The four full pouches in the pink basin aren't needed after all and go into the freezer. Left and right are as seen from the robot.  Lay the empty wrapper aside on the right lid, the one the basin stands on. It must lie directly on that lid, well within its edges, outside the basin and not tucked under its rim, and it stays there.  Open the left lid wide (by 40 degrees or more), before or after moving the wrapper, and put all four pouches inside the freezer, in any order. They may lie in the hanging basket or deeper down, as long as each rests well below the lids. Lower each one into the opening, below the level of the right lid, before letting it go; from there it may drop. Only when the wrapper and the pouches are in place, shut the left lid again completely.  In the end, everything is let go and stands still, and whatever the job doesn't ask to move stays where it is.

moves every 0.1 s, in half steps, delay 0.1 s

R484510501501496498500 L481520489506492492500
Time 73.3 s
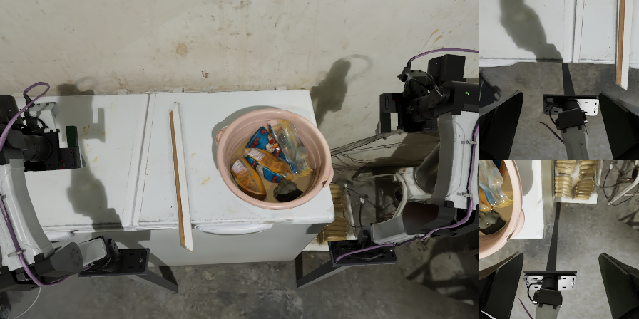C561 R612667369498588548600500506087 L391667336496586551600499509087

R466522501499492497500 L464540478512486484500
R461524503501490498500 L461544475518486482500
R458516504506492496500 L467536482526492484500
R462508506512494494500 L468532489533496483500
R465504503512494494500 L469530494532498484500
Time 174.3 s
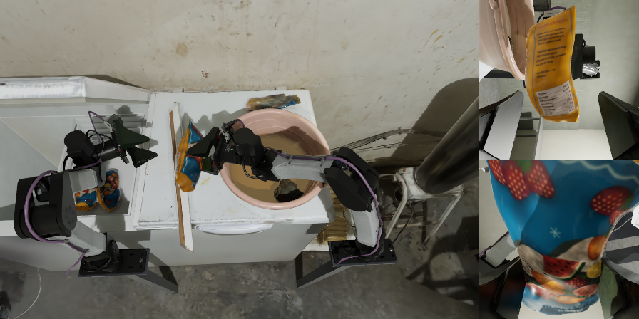C561 R466695360405519525518598493072 L437692366590500543499400503086

R498472499506498510490
R498480499505498507490
R500484500504500506490
R500484500504500506490
R500486500504500506490
R500486500505500504490
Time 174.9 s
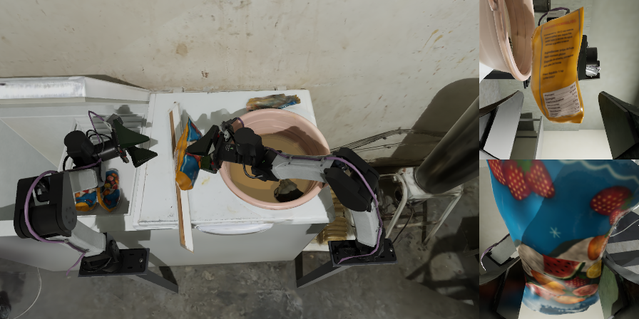C561 R466693360405515525514599495072 L437692366590500544499400503086

R500486500
R500488500
R500488500
R500488500
R500488500
R500488500
R500488500
R500488500
R500488500
R500488500 L520504490499508502500
R500488500 L535508483499514502500
R500488500 L542510478500518500500
R500488500 L539508479500516500500
R500488500 L530506483502512501500
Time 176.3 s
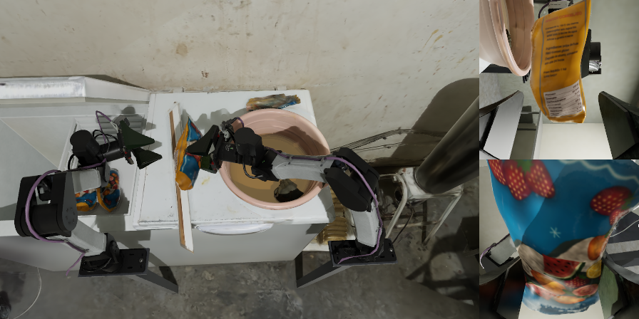C561 R466693360404515525514599496072 L441693364592500539499400504086

R500488500 L527498486504510502500
R500488500 L518496491504508500500
R500488500 L515496492504506500500
R500488500 L515496492504506500500
R500488500 L518496491504508500500
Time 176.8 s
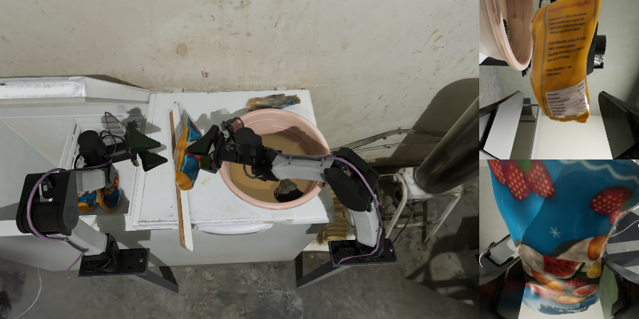C561 R466693360404515525514599496072 L446694362594501533499400505086

R500488500 L520496490504508500500
R500488500 L515496492504506500500
R500488500 L509496495506504501500
R500488500 L504496497506502501500
R500488500 L504496497
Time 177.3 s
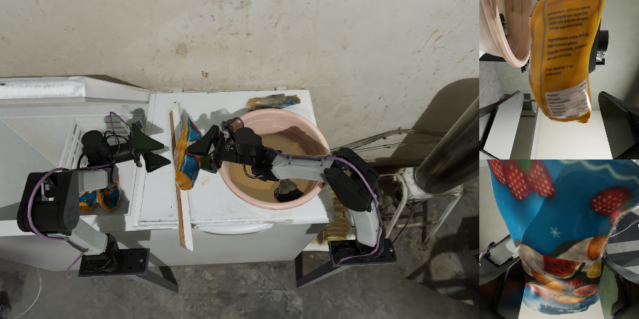C561 R466693360404515525514599496072 L449694361595500530499400505086

R500488500 L504496497
R500488500 L504496497
R500488500 L503496499
R500488500 L501496498
R500490500
R500490500
R500490500
R500490500
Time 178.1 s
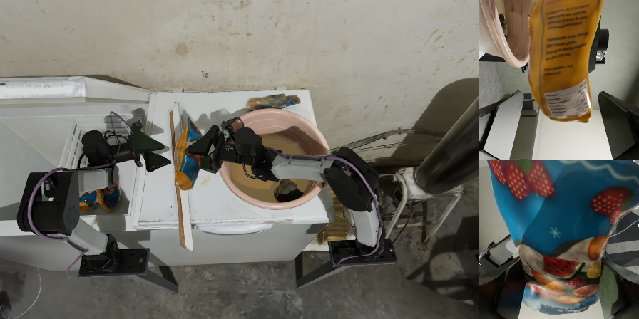C561 R466693360404515525514599496072 L449694360596500529499400504086

R500490500
R500490500
R500490500 L513498500
R500490500 L525498499500502500500
R500490500 L534498499
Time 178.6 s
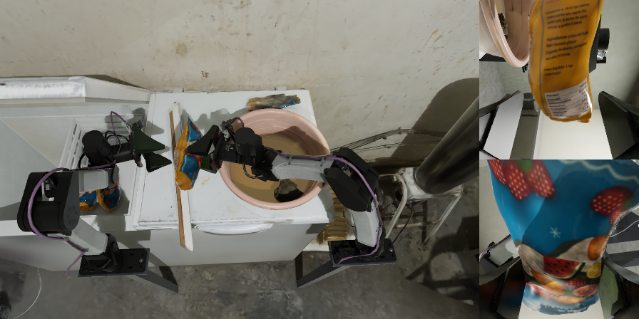C561 R466693360404515525514599496072 L450694360596500528499400504086

R500490500 L537498502
R500490500 L534498508
R500490500 L529498509500494500500
R500490500 L522498510500494500500
R500490500 L517498510500492500500
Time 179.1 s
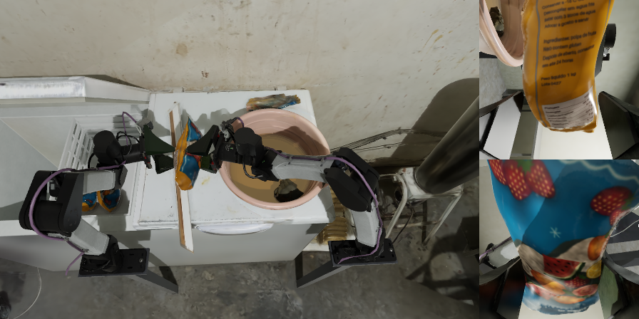C561 R466693360404515525514599496072 L457694358597500525499400503086

R500490500 L515498510500494500500
R500490500 L515498510497494501500
R500490500 L511498510
R500490500 L512498508
R500490500 L512498508
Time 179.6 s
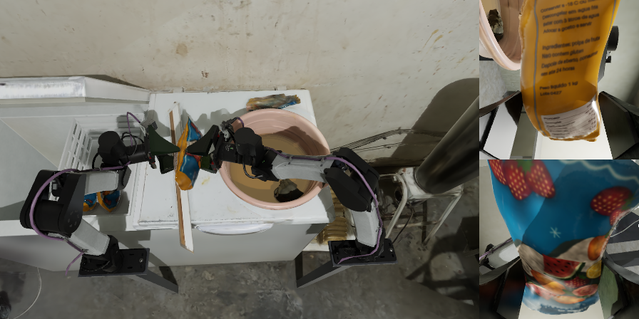C561 R466693360404515525514599496072 L460694358597500526500400503086

R500490500 L510496507497496501460
R500490500 L505496507497496501460
R499486502501500507490 L503500508497496501460
R498486499502500505490 L503498508497496501460
R498486499502500505490 L501498507497496501460
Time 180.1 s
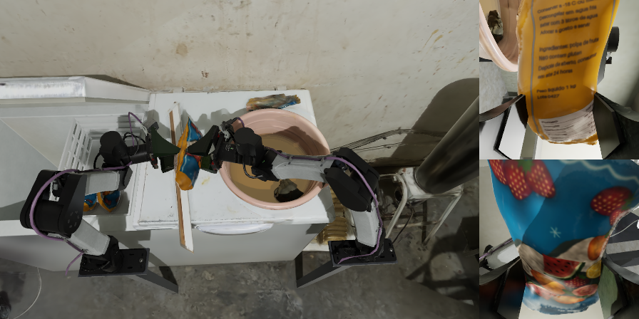C561 R466693360405516526515599496072 L461694358596500526500400502068

R499486502502500505490 L501498507497496501460
R498486499 L501498507
R498486499502500505490 L501498507
R499488502502500505490 L501498507
R499488502504500506490 L501498507
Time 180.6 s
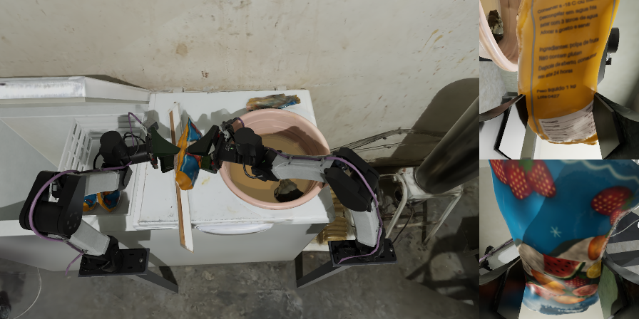C561 R466693360405516526515599495072 L461694358596501527500400503068

R498488499504500506490 L501498507
R498488499504500506490 L502498505
R496488498504498506490 L500498504
R497488496505498504490
R497488496504498506490
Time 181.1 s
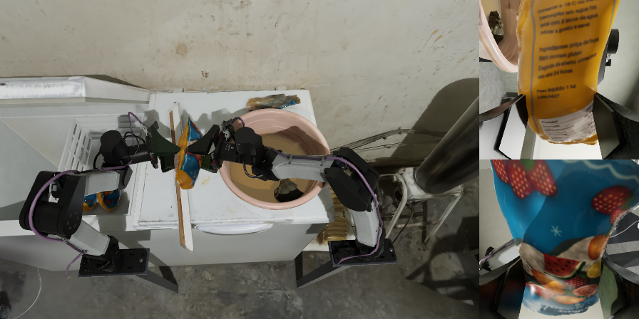C561 R466693361405516526515599495072 L462694359596501527500400504068

R497488496504498506490
R497488496504498506490
R497488496505498504490
R497488496504498506490
R497488496504498506516
R497488496504498506516
R497488496504498506514
R498498495 L500496500
R498498495 L500496500
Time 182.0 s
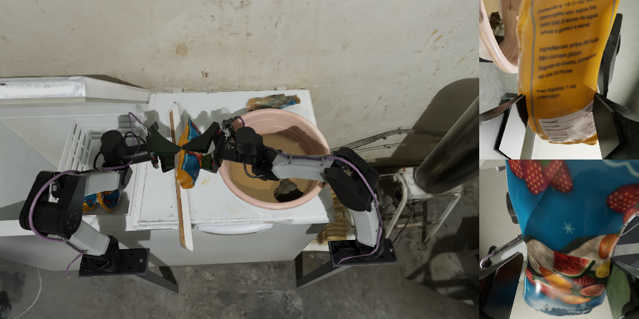C561 R466692361404513526513599496088 L462695359596502528500400505068

R498498495 L501496498
R528498489499500497500 L471500500
R557496483497500496500 L444502502503500504490
R577496479496502494500 L426506502504502506490
R581498488493506488500 L408516502503500512490
R579508502488512479500 L407524495504502520490
R566592514476514457500 L428506479505512518490
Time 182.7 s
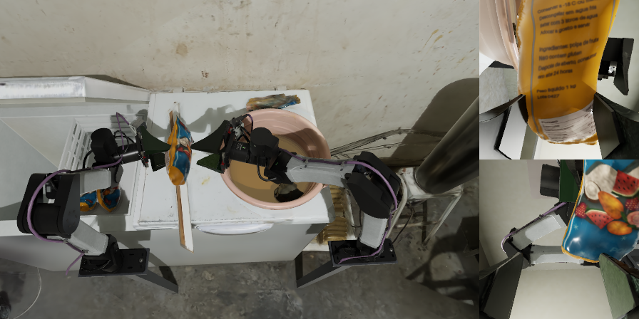C561 R475674354403500525500600503088 L451700364593509537506401508068

R538686527465514439500 L463478462510522507490
R516738541460514430500 L490464451509528495490
R508746544459514429500 L503460448504528487490
R508736544462514431500 L506448454506526483490
R509732542463512433500 L505438462510524480490
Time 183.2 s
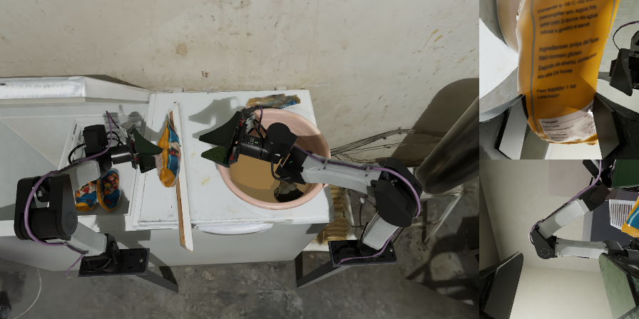C561 R480662351403492525493600506088 L443707365589522539520403510068

R509730542463512433500 L505432467510524478490
R507718537464510436500 L507434468510524478490
R501688525470508443500 L509442467509524478490
R501648512474506452500 L508458464502524477490
R519612502474508452500 L481486466500520491490
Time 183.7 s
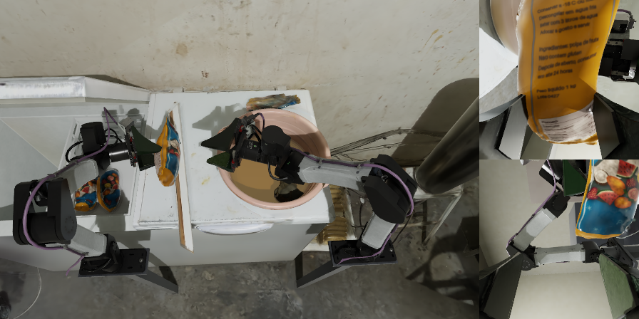C561 R481680356405509529508600497088 L443703364591520537520402505068

R536584499472512451500 L453508473499514506490
R542566496475512455500 L443520479498510513490
R552546494475514455500 L440544473490510515490
R559522493476516457500 L444568460480508519490
R556510494479514461500 L453566455475508515490
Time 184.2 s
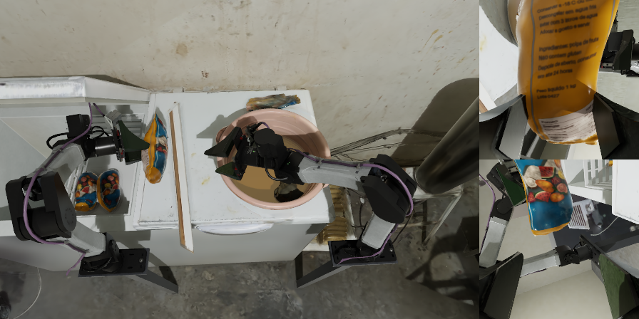C561 R485695357412535532531594483088 L431702367588528538532405497068

R558504495477516460500 L450556456480506515490
R560504496475516459500 L449548462481506513490
R557504492477516465500 L460540468480506508490
R565506489474516461500 L457544468480504510490
R570508487472518457500 L457548468479502512490
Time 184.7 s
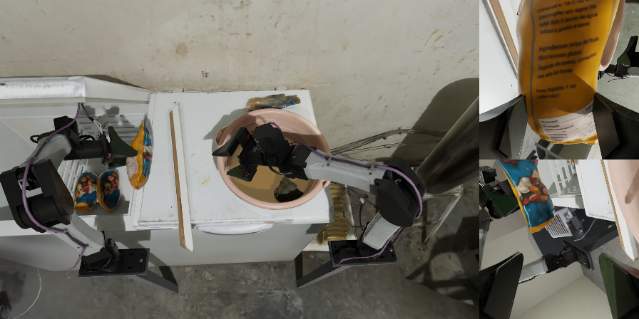C561 R492698357424554535547584472088 L416712366578548540553415498068

R563500488475518464500 L469540467478502505490
R570502487473520460500 L465546472477500507490
R579512483470520457500 L463552476477500511490
R570506483473518463500 L477544474478500505490
R575514483472520457500 L471550477480500510490
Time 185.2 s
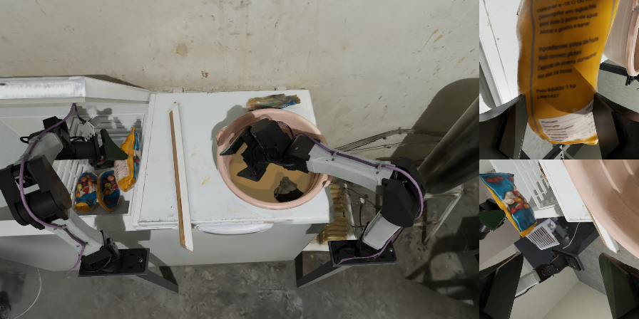C561 R499699358438570535558571459088 L404719367566563541569427501068

R584526478466522450500 L465556485481498515490
R590530479464524445500 L454566494482498523490
R599544479461526439500 L447574499484496528490
R606558473456526434500 L448578502485496531490
R612558470455526432500 L449580504486496533490
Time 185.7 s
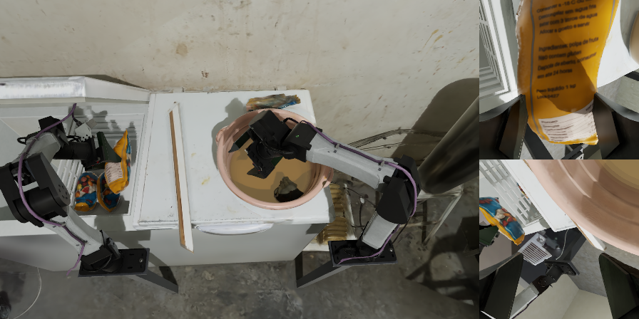C561 R507700360457584532565554446088 L394727369550576542582443506068

R620556467457528433500 L451582505485496535490
R626556463459526434500 L451586505484494537490
R633560460458526435500 L453590502484494537490
R634560460460524436500 L457592502484494537490
R612544461465520448500 L473582491483498527490
